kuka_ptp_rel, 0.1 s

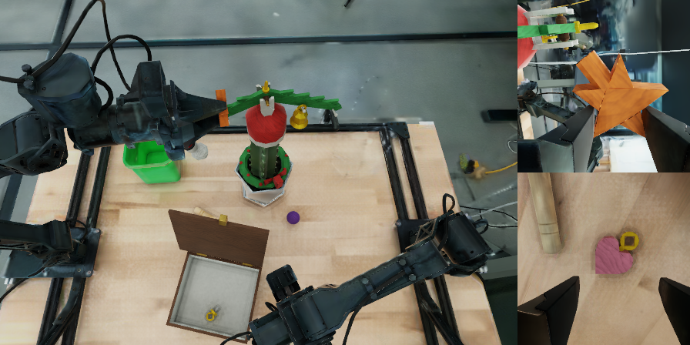R joints 24 117 91 -63 0 -1, -156 -99 71, 0 2 -100, 90 43 1, 56. L joints 22 77 82 -9 12 -84, 115 41 463, 16 -99 -5, -8 -7 99, 32. Camera -149 -7 843, 40 -2 -91, -3 -100 1

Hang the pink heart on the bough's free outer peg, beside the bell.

R: GRIP(56.5)
L: PTP_REL {A1 -1.18, A2 0.66, A3 0.48, A4 1.16, A5 -3.77, A6 -5.42}
L: GRIP(21.0)
